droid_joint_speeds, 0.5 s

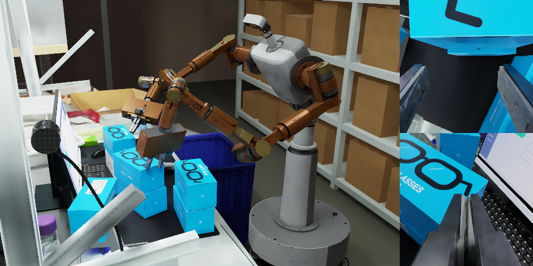R joints 9 86 51 -60 41 47 -11, 708 160 737, 56 68 -47, 82 -56 16, 0. L joints -14 61 -72 -63 -52 108 43, 688 417 693, 18 -30 -93, -94 -34 -7, 40. Camera 979 1677 1279, -32 -88 -34, -94 34 0

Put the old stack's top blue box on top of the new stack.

[-0.02, 0.03, 0.01, 0.13, 0.05, -0.10, -0.11, 0.99, 0.04, 0.00, 0.00, -0.01, 0.00, -0.03, 0.00, 0.52]
